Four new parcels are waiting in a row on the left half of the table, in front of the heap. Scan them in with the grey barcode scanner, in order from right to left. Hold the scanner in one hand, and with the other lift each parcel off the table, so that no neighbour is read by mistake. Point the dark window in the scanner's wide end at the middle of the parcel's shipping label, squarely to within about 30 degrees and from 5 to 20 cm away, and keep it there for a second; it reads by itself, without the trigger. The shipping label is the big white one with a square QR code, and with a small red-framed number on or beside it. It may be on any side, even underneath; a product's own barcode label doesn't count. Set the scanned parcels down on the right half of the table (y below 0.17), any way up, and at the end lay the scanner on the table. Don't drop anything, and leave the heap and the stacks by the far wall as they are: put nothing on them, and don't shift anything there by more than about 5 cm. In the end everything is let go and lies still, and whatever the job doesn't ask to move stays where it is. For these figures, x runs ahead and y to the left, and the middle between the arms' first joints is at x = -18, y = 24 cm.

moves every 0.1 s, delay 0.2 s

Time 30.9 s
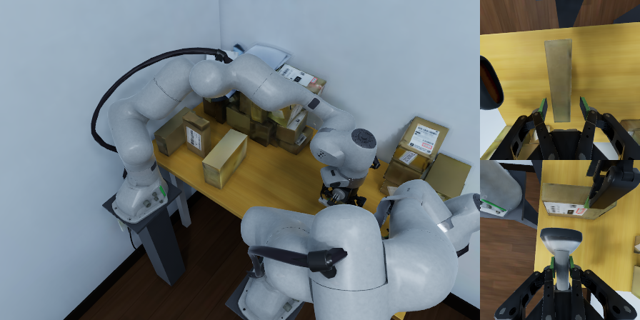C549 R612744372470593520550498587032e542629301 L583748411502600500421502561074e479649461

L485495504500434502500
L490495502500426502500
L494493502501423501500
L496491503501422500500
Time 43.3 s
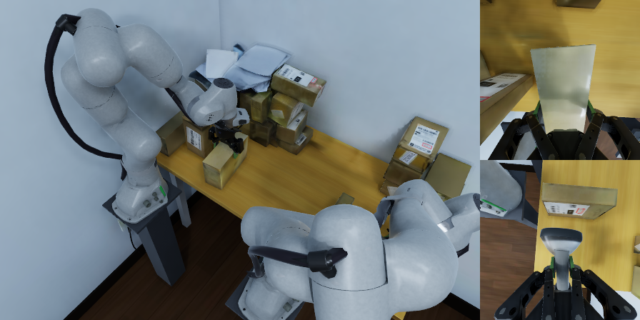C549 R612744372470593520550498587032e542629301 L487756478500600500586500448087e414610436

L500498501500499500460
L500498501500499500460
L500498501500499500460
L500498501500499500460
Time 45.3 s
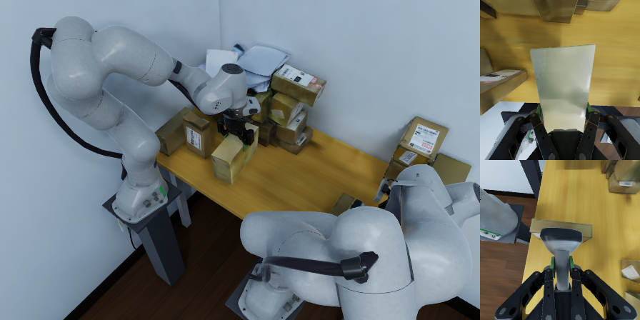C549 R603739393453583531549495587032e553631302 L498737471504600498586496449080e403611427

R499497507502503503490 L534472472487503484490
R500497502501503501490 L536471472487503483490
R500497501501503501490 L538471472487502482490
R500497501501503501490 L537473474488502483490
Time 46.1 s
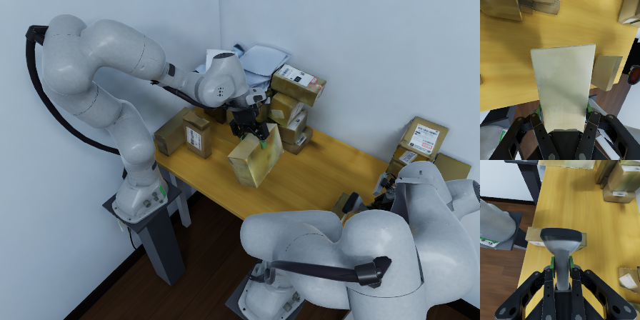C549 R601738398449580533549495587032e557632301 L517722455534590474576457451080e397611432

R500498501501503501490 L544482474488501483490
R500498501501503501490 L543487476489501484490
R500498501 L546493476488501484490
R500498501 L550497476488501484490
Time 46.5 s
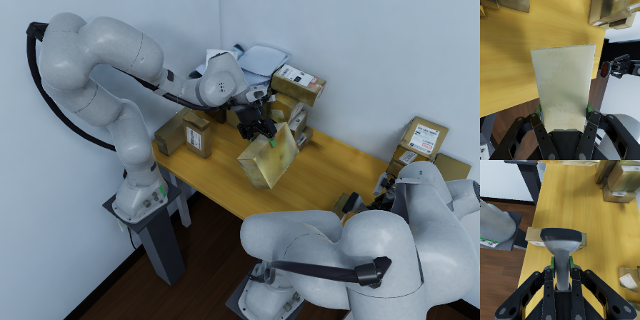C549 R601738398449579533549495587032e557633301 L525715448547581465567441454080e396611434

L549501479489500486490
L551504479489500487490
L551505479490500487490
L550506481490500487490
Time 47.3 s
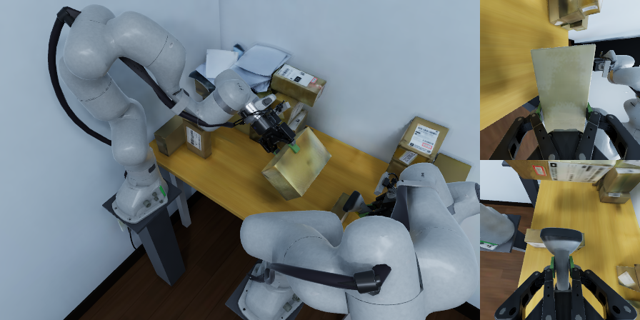C549 R601737398449578536552494585032e556634300 L546711434567555450544416467080e411609442

R499501499 L527504491494500494490
R499501499 L525506492495499495490
R499501499 L523506493495499495490
R499501499 L522507493496499496490
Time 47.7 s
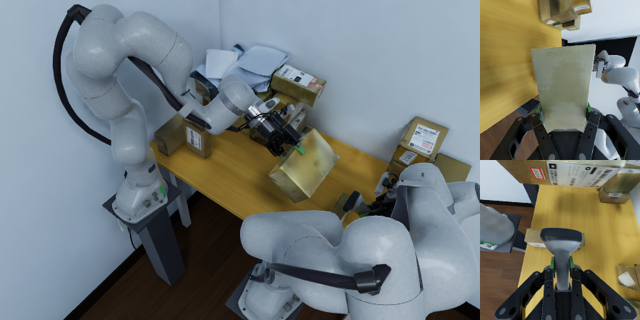C549 R601737398449578536552494585032e556634300 L551710431570548446538412470080e415609443

L521507494496499496490
L521507494496498496490
L519507495496498497490
L516508496497499498490
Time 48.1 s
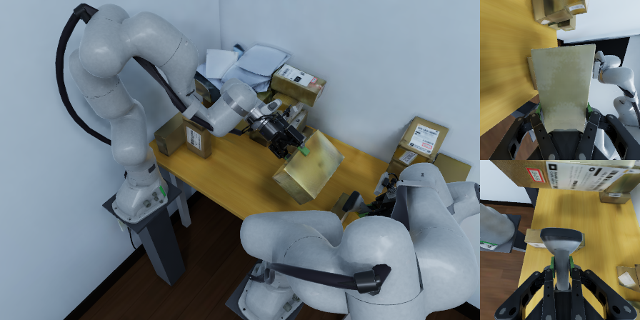C549 R601737398449578536551494586032e556634300 L553710430571544445534410472080e418609444

L514508498497499499490
L512508499
L512508500
L511508500
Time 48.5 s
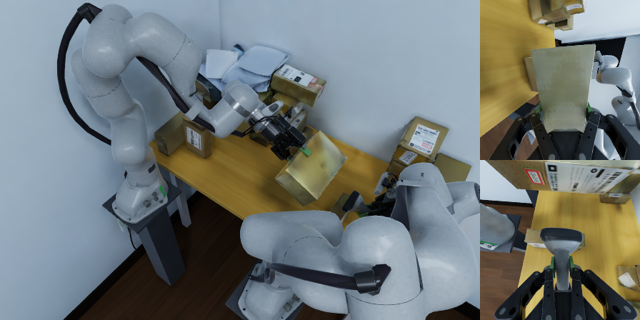C549 R601737398449578536551494586032e556634300 L555709429572542444533409473080e420610444

L511508500
L511508500
L511508500
L511508500
L510508500
L508506499
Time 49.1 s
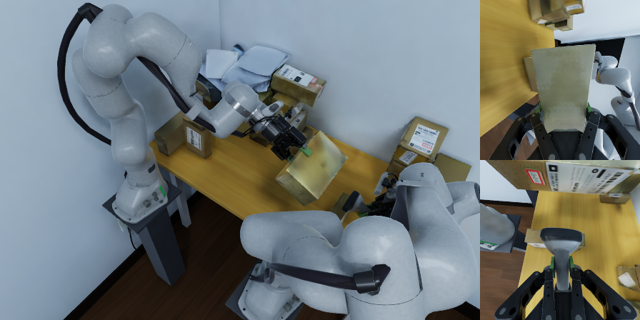C549 R601737398449578536551494586032e556634300 L555710429572541445532409475080e421610444

L506503499
L503500499
L500498500
L498497500
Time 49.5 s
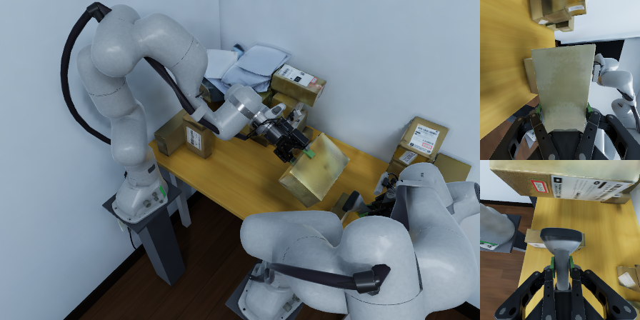C549 R601737398449578536551494586032e556634300 L558712429572541445533409476080e424610445

L497496500
L497496500
L497497499
L497496499
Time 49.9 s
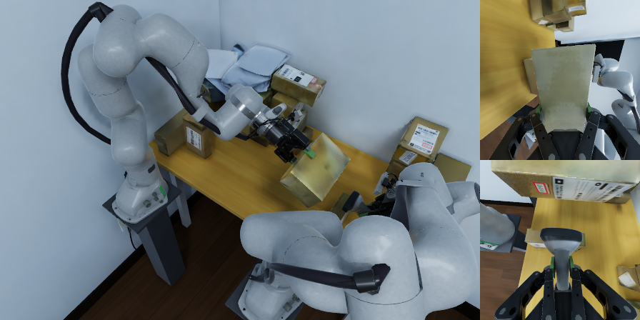C549 R601737398449579535551495586032e556634300 L558712429573541445533409476080e425610445

L497497499
L497497499
L497497499
L497497499
L497497499
L497497500
R505501507 L497497500
R509502512 L497497500
R513502516 L497497500
R513503515 L497497500
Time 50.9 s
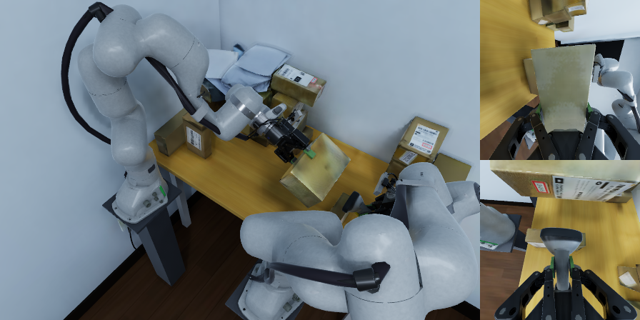C549 R601737398449579535551495586032e557633300 L558712429573541445533409476080e425610445

R514503514 L497497500
R514502512 L497497500
R513502512500503501490 L497497500
R513501512500503501490 L497497500
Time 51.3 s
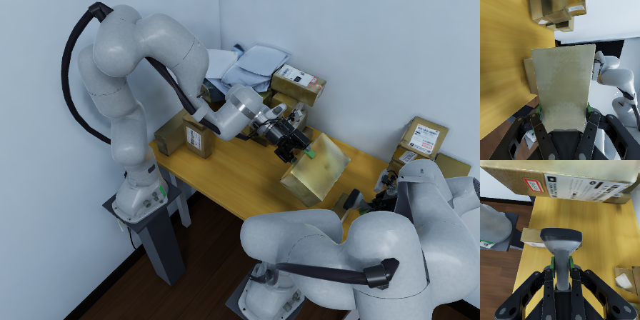C549 R603738401450579534549494587032e560634302 L558712429573541445533409476080e425610445

R512501512500503502490 L497497500
R512501513500503502490 L497497500
R511501512500503502490 L497499500
R509500510500503502490 L497500500
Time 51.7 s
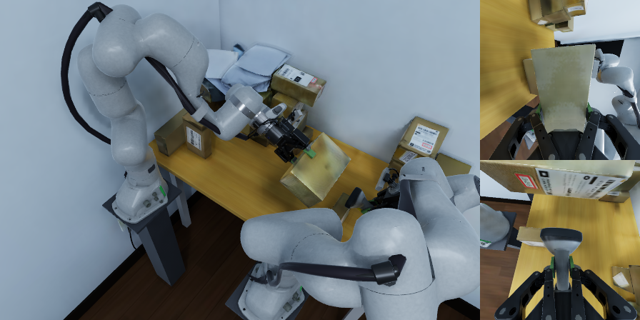C549 R605739403450580534550494587032e562634303 L558712429573541445532409476080e425610445

R507500508500503502490 L497501500
R506500506501503502490 L497501500
R506500506501503502490 L498501500
R506500506501503502490 L498501500
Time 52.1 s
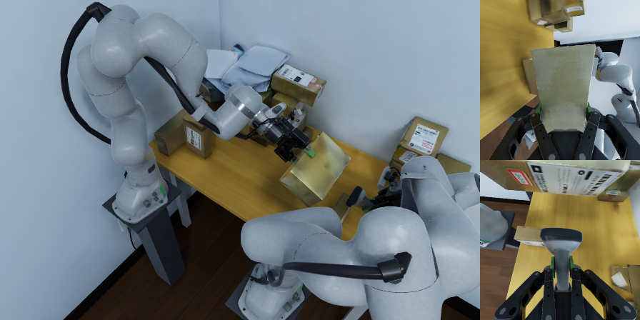C549 R606739404450580534550494586032e564634304 L558711429573540445532408476080e424610445

R506499506501503502490 L498501500
R505499506501503502490 L498502500
R505499506501503502490 L498502500
R505499506501503502490 L498501500
R505499506501503502490
R505499506501503502490
R504499506
R503500504
R502500503
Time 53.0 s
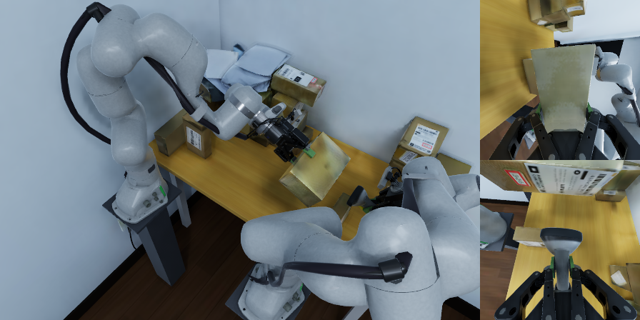C549 R607739405450579536552494585032e565634304 L558711429573540445532409476080e424610445

hold
hold
hold
hold
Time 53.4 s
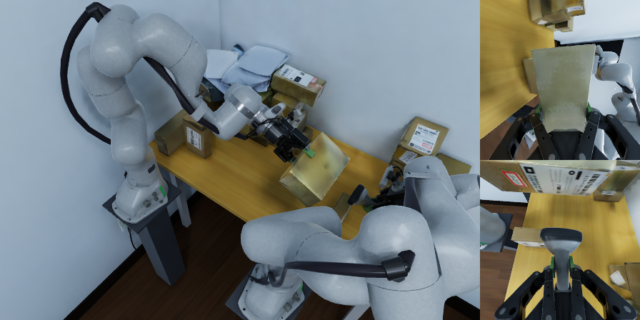C549 R607739406450579536552494585032e565634305 L557711429573541445532409475080e424610445

L501505498505500507490
L502510496510500513490
L503513494514500519490
L507511492516500520490
L510511492516500520490
L511512494516499520490
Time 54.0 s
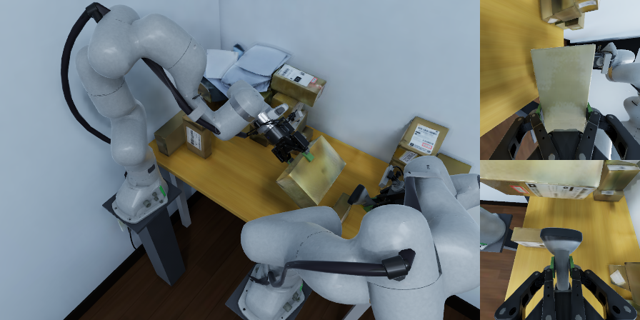C549 R607739406450579536553495585032e565634305 L556715428566555449544416467080e423610444

L512516495516499520490
L513519495517499520490
L515522495517499520490
L517524495516499520490
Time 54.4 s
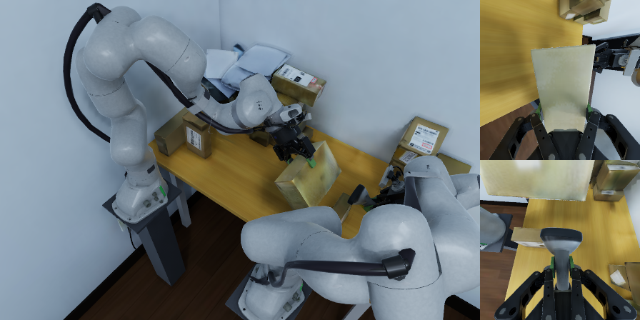C549 R607739406450579536553495585032e565634305 L555717426550578461562437453080e424610442

L519524494515499520490
L519525494514500521490
L520525494515500521490
L521525494515500521490
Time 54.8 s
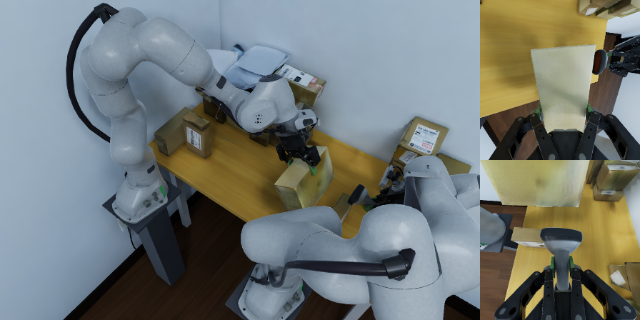C549 R607739406450579536553495585032e565634305 L554721424532592477573461445080e429611442

L521525493515500521490
L521525492515500522490
L524535489512500518490
L527545487509500513490
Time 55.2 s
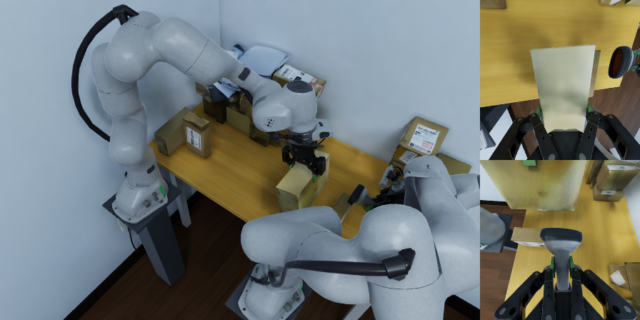C549 R607739406450579536553495585032e565634305 L555725422511599492579486441080e438614443

L526545489506500508490
L522552493504500505490
L518553497503500504490
L517552499503501502490
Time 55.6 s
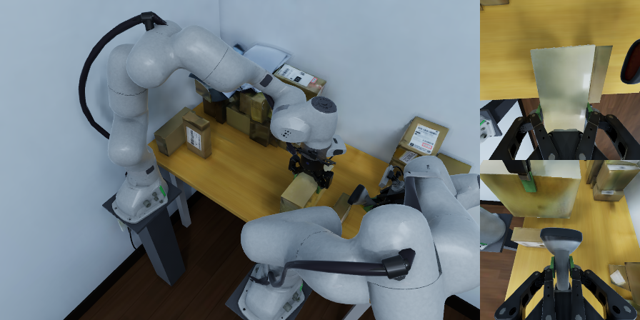C549 R607739406450579536553495585032e565634305 L558734418501600498580498440080e450619443

L517546499
L516542499
L515537500
L514533501
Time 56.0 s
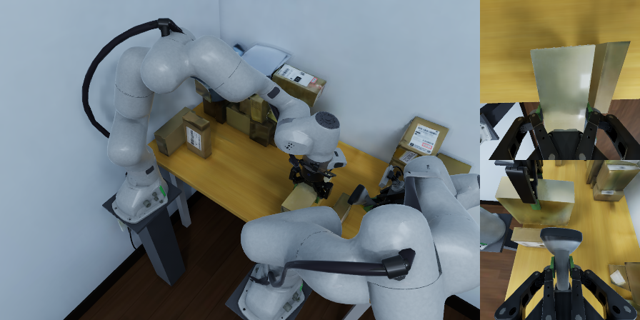C549 R607739406450579536553495585032e565634305 L559745417499600498580500440080e456623443

L514530502
L513525502
L513523502
L512523502
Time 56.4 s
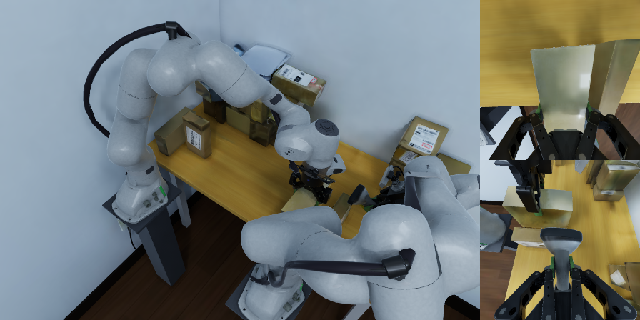C549 R607739406450579536553495585032e565634305 L559750417499600498580500440080e459625442

L512523502
L512525502
L512526502
L511524502
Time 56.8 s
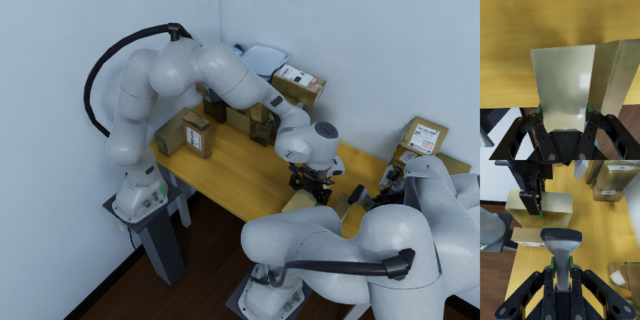C549 R607739406450579536553495585032e565634305 L559752417499600498580500440080e460626442

L511521502
L511518502
L511516502
L511515502
